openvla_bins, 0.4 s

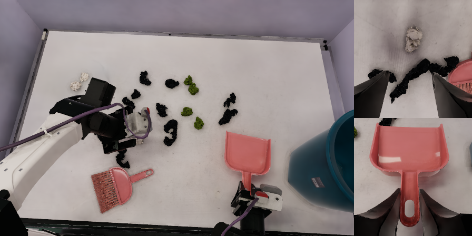R 199 193 648, 19 -74 65, 98 20 -6, 25. L -176 62 722, 40 26 88, 18 92 -36, 65. Camera 763, 1 -34 -94

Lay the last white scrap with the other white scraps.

128 128 128 128 128 128 0 128 128 129 127 127 127 198
